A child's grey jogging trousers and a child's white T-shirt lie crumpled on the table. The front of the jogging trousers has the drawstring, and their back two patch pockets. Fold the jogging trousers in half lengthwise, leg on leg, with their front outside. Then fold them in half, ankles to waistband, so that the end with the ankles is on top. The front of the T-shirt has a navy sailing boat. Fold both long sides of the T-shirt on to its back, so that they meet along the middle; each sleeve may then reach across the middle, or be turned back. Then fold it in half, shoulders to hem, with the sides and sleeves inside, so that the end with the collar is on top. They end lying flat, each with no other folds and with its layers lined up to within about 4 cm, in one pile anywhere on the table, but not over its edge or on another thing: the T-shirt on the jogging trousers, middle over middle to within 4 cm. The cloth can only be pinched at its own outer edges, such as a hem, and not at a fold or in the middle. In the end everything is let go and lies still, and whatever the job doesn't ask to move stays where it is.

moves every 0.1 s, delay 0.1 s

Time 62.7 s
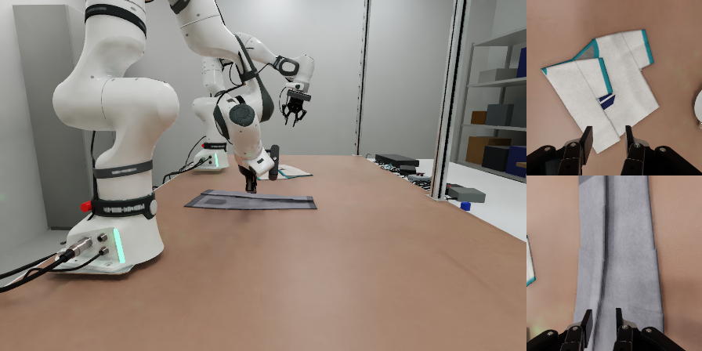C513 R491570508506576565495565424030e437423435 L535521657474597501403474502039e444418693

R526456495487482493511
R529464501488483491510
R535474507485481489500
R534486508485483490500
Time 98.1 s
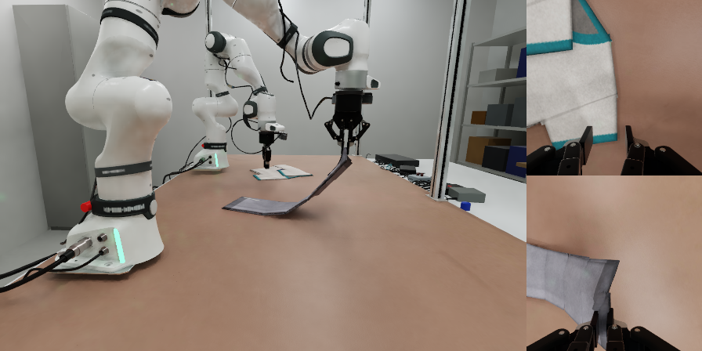C513 R562533466500600502592501461012e452427436 L504572616500600500513500401039e448417666

R496495419498524500490
R488496421498525500490
R482495422498525499490
R472494424499526498490
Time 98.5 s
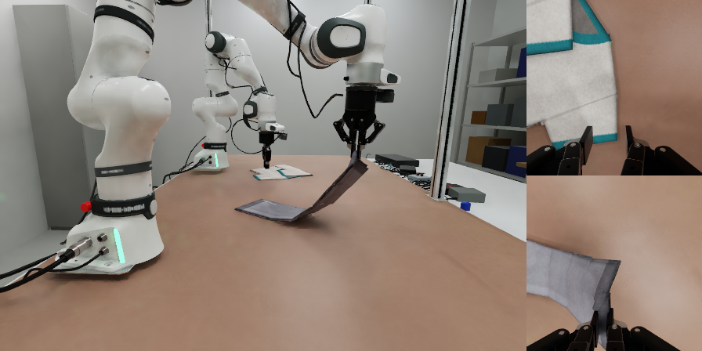C513 R560533441498600500580502440012e450424426 L504572616500600500513500401039e448417666

R465493427500526498490
R458492434501526497490
R454490439502525497490
R449489445502526496490
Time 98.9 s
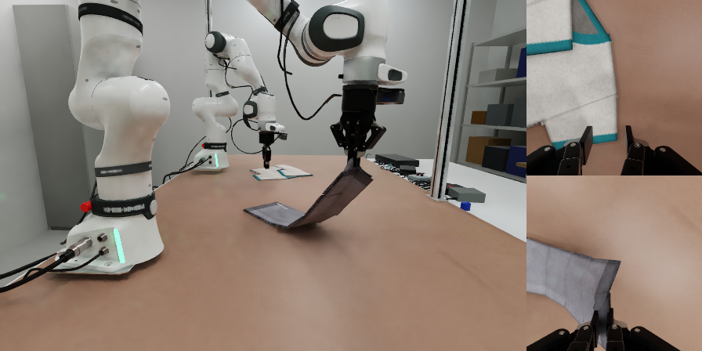C513 R549534418497600498561500421012e441420410 L504572616500600500513500401039e448417666

R445489448502526496490
R440488451502527495490
R437487454501527495490
R437486458500526495490
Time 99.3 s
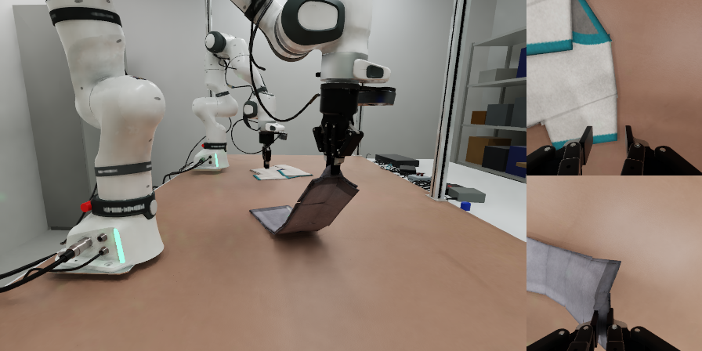C513 R531535402496600500538502408012e425420392 L504572616500600500513500401039e448417666

R438485461499525496490
R455485471498519496490
R471486479497513496490
R487488487496508496490
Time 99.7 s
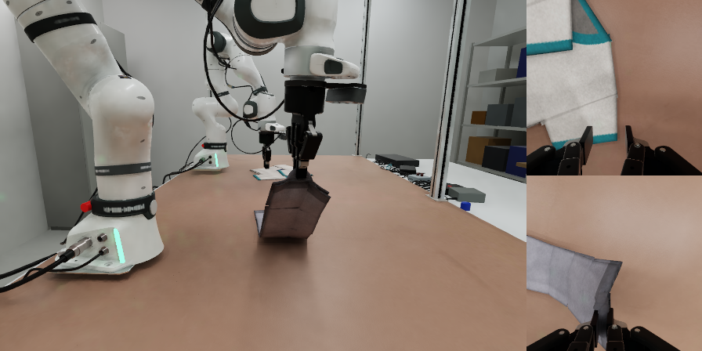C513 R515534394498600504520505402012e407424383 L504572616500600500513500401039e448417666

R497489490495505497490
R501490490494504498490
R503490488494503498490
R503490487494503498490
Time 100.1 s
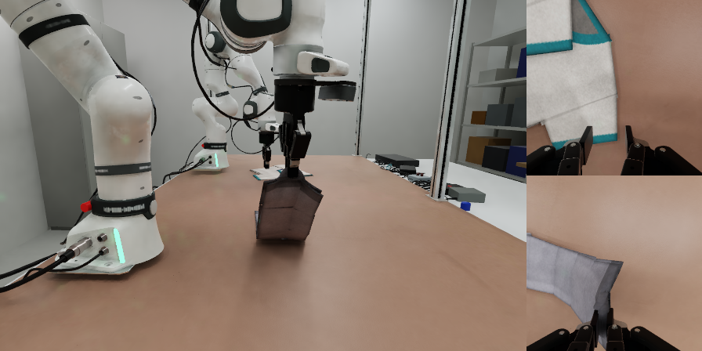C513 R513534394499600505519505402012e402426382 L504572616500600500513500401039e448417666

R503490487494503498490
R503491489495503499490
R502492492497502499490
R501494495
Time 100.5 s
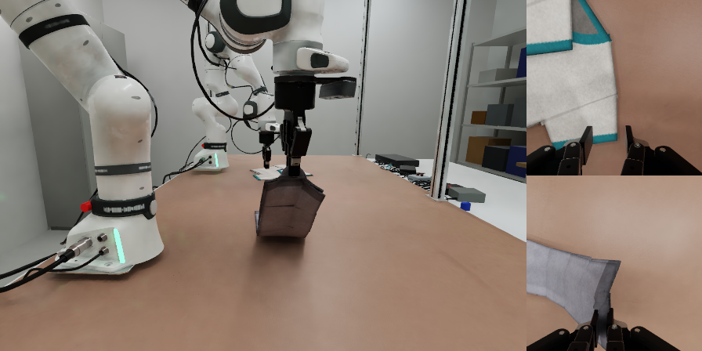C513 R514532392500600500516500401012e401425382 L504572616500600500513500401039e448417666

R501496497
hold
hold
hold
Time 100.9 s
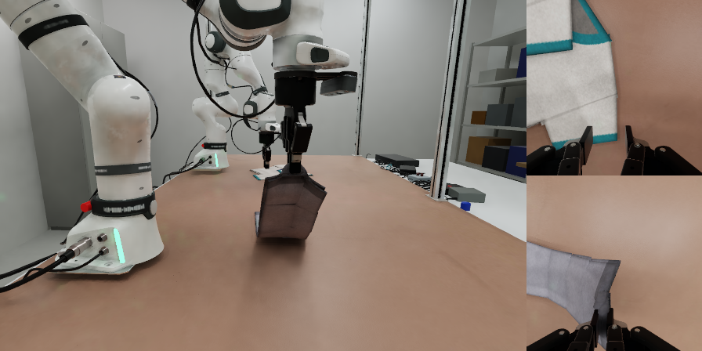C513 R514531391500600500516500401012e401426383 L504572616500600500513500401039e448417666

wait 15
R499503503500501500490
R499504506
R496509522500505500490
R493514537500509500490
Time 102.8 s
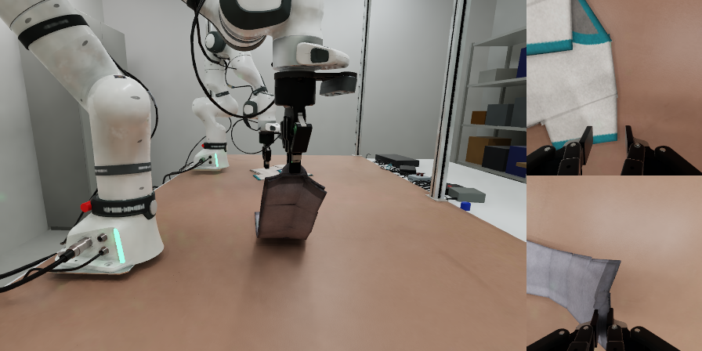C513 R514532392500600500515500401012e401426383 L504572616500600500513500401039e448417666

R493508555500510500490
R493500567501508499490
R495490577500505499490
R496484582500503499490
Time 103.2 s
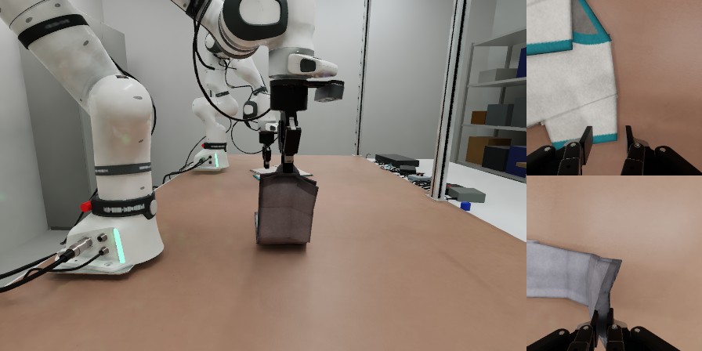C513 R512533408500600498508498400012e402425384 L504572616500600500513500401039e448417666

R495487583494503499490
R494492581488502500490
R495502578482502500490
R498511578479502501490
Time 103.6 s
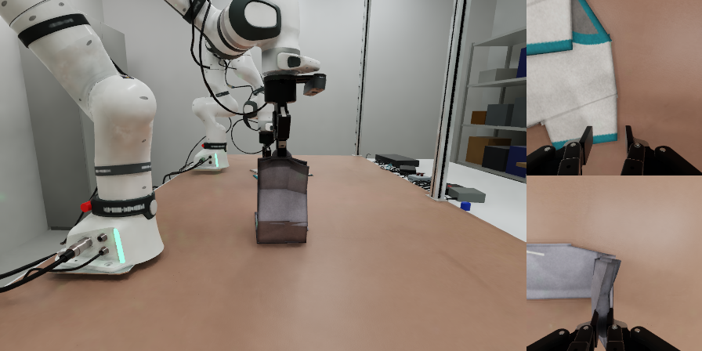C513 R509528432504599489507488401012e407422390 L504572616500600500513500401039e448417666

R500522577476502502490
R502531576475502502490
R504540573474502502490
R506546569474502502490
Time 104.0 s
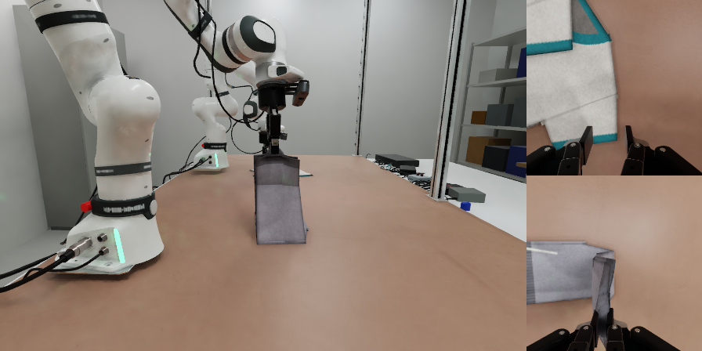C513 R506533454505594466506466406012e421419407 L504572616500600500513500401039e448417666

R508555565472502502490
R508562562472502501490
R508569556473501501490
R507574551475501501490
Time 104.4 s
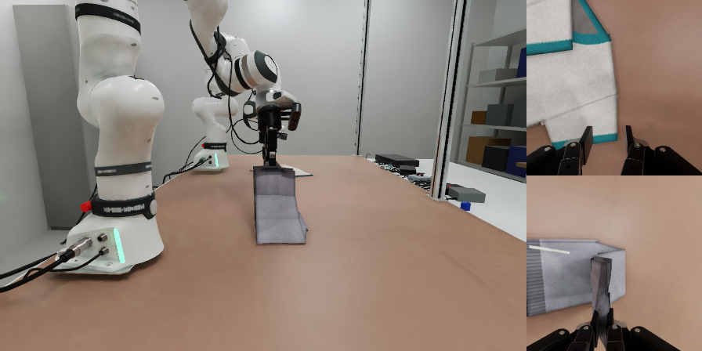C513 R506547472505582442505442419012e440424432 L504572616500600500513500401039e448417666

R507573541482501501490
R506570534488502501490
R506551522493502501490
R504533513496501501490
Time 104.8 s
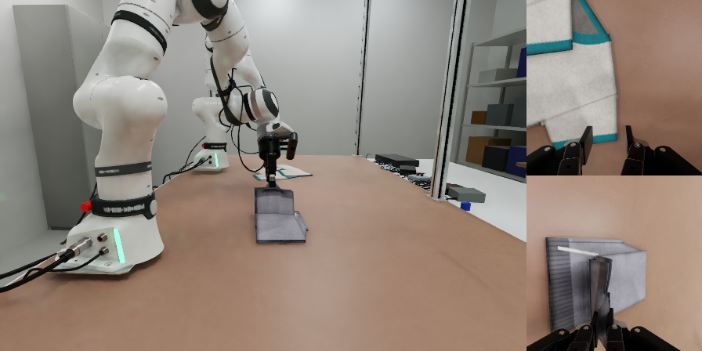C513 R507567483504572430505430428012e454436453 L504572616500600500513500401039e448417666

R503515506
R501507504
R499505501500501500518
R498506500500501500518
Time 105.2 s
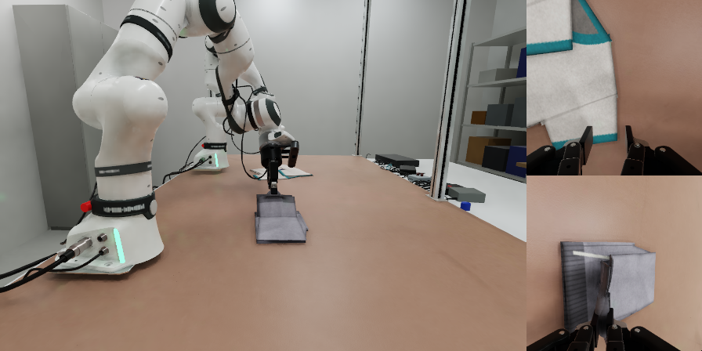C513 R508570485504571430505429429012e456441457 L504572616500600500513500401039e448417666

R498506499499501501519
R497506498499500501510
R497506499
R498506499
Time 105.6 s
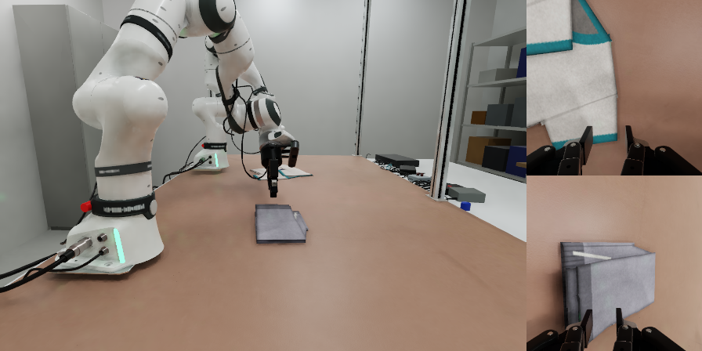C513 R508570485504571429504429430030e457441458 L504572616500600500513500401039e448417666

R498505500
R499503500
hold
hold
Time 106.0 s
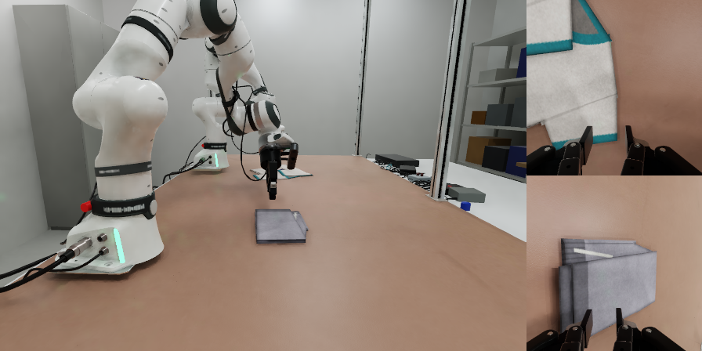C513 R507572484504570429505429430030e457442458 L504572616500600500513500401039e448417666

R502499501
R502496502
R501493504
R500479508502500500500
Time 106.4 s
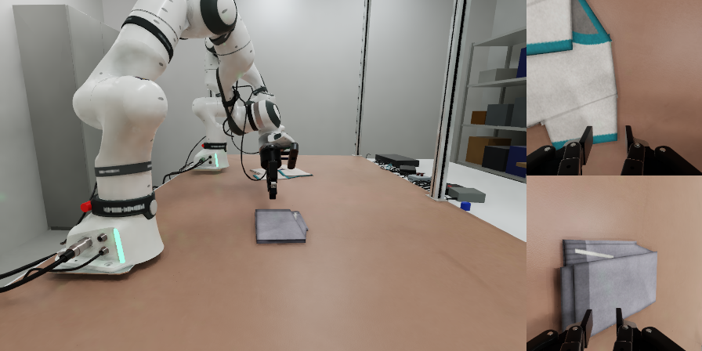C513 R508571485504570429505429430030e457442458 L504572616500600500513500401039e448417666

R498466512504500500500
R496455496518500501510
R493448479531500503510
R488446456543500505510
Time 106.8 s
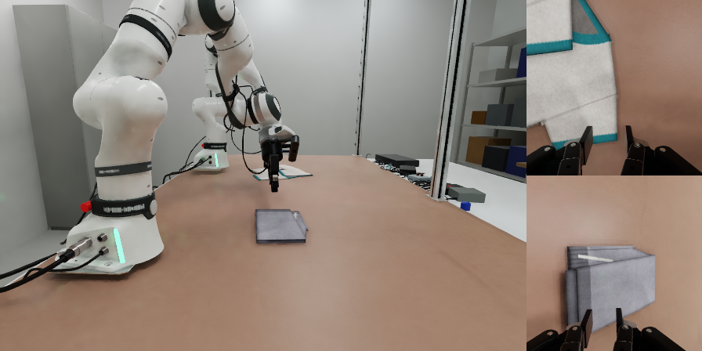C513 R510564489505577437504437423039e452435450 L504572616500600500513500401039e448417666

R483444435549499505500
R478438427546499503500
R474434429540500502500
R472436445533500501500
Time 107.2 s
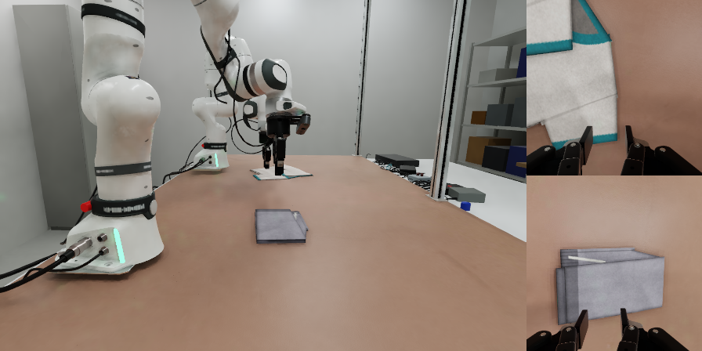C513 R511546471500597474505474403040e435421422 L504572616500600500513500401039e448417666

R474441461528499500500
R480459479521498500500
R483475489515498500500
R486490497509498502500
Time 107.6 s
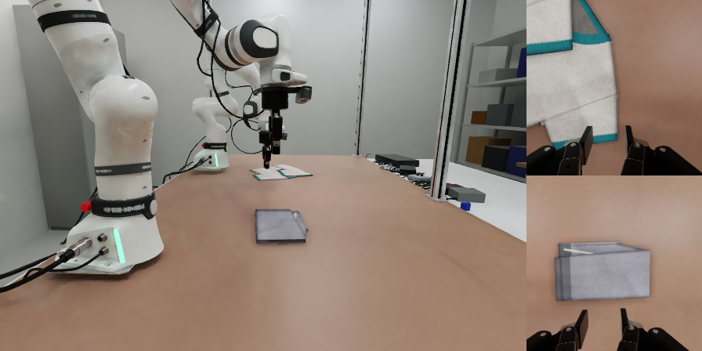C513 R507530460502600494505494400040e415418402 L504572616500600500513500401039e448417666

R488498502507499502500
R490501504505499503500
R491501504505499503500
R492500504505499502500
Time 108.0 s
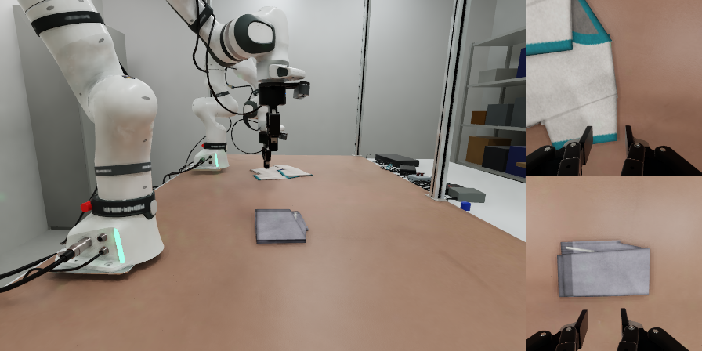C513 R506530459502600495505495400040e412419399 L504572616500600500513500401039e448417666

R492500504505499502500
R494500503505498502500
R496499502504499501500
R497498501
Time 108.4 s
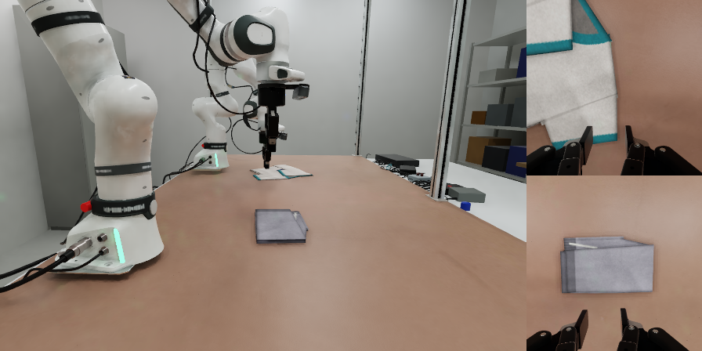C513 R505530460499600499506499400040e412419399 L504572616500600500513500401039e448417666

R498498501
R498499502
R499499502
hold
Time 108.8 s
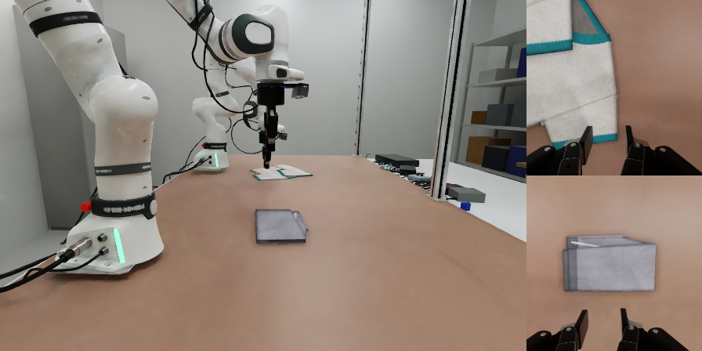C513 R504530460500600500506500400040e411419398 L504572616500600500513500401039e448417666

hold
R502501501
hold
hold
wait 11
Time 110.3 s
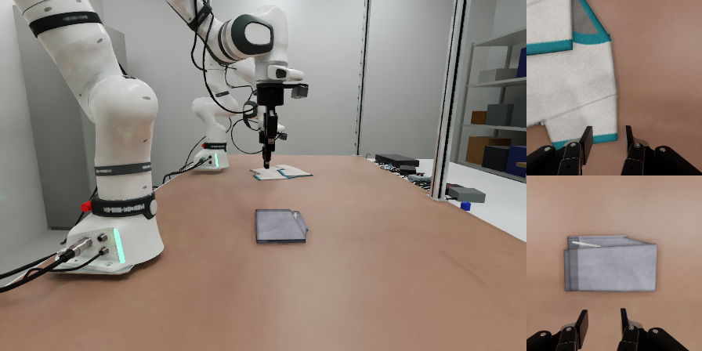C513 R504530460500600500506500400040e411419398 L504572616500600500513500401039e448417666

hold
hold
hold
hold
hold
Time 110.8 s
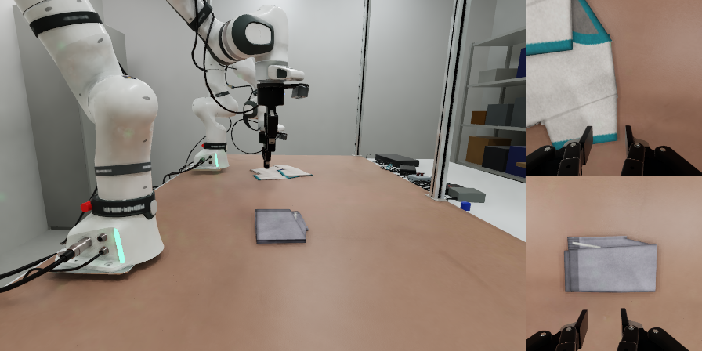C513 R505530460500600500506500400040e411419398 L504572616500600500513500401039e448417666

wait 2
L500503500
L500506500
L500509500
L500512500
L500515500
L501515500
L502516499
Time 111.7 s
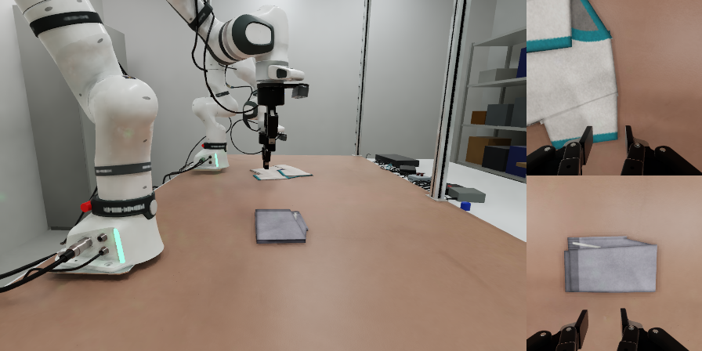C513 R505530461500600500506500400040e411419398 L503573616498600500513500401039e449417664

L503516499
L503516498
L503517498
L503517498
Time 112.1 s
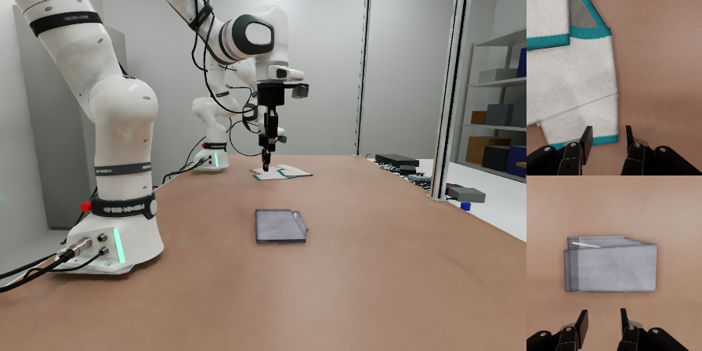C513 R504530460500600500506500400040e411419398 L502576616498600500513500401039e450418661

L504515498
L504516498
L505516498
L505516497
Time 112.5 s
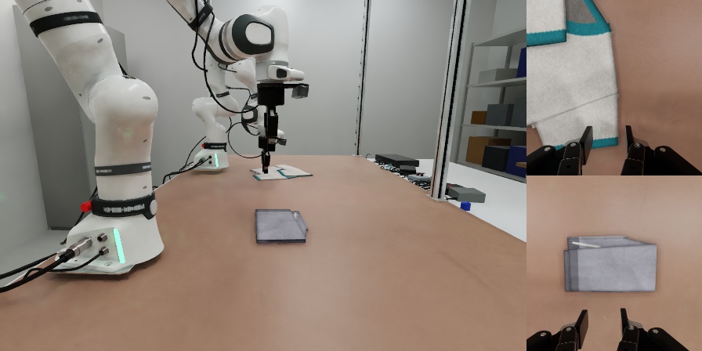C513 R504530460500600500506500400040e411419398 L502579616498600500513500401039e450419657

L506517498
L507517499501501497500
L508515500
L508515500
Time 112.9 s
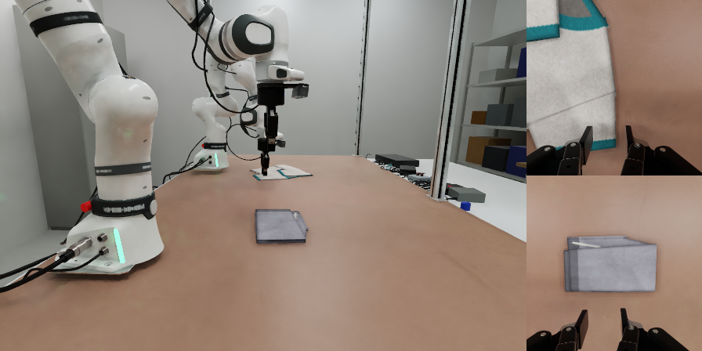C513 R504530460500600500506500400040e411419398 L501581615498600500512500401039e451420653

L508515500
L508516500
L508517501
L508518501
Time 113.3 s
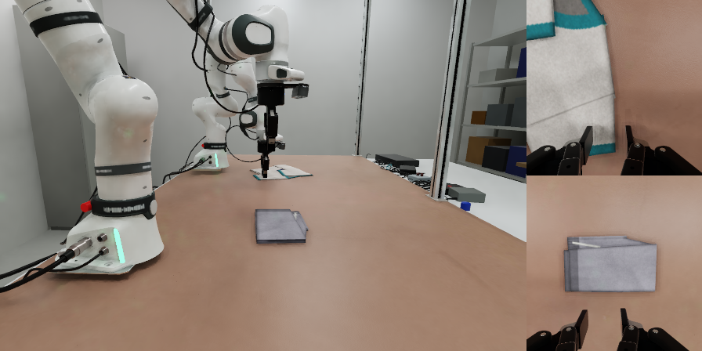C513 R504530460500600500506500400040e411419398 L501584615499600500512500401039e452422650

L508518501
L508518501
L508518501
L507518501
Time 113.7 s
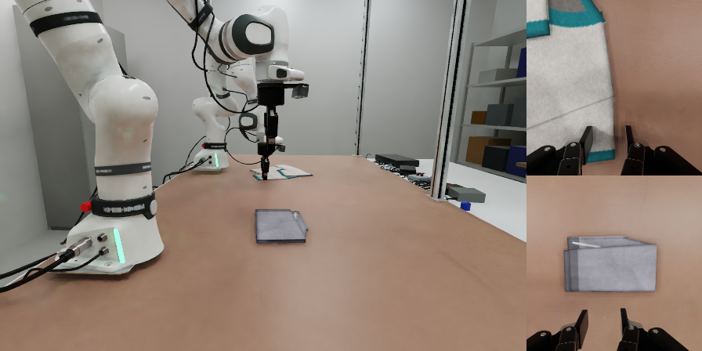C513 R504530460500600500506500400040e411419398 L502586615499600499512500401039e454423647

L500500500500500500500
L500500500
hold
hold
